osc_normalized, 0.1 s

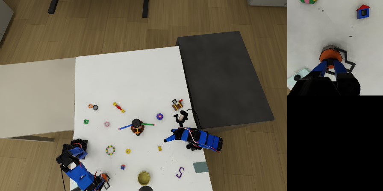R 49 -181 68, 22 52 -83, 36 -83 -43, 114. L -156 180 43, 0 0 -100, -54 -84 0, 13. Camera -25 -43 894, 33 -1 -94, -8 -100 -1

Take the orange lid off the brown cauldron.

[0.000, 0.000, 0.000, 0.000, 0.000, 0.000, -1.00, 0.005, -0.002, 0.001, 0.001, -0.001, 0.009, 0.95]
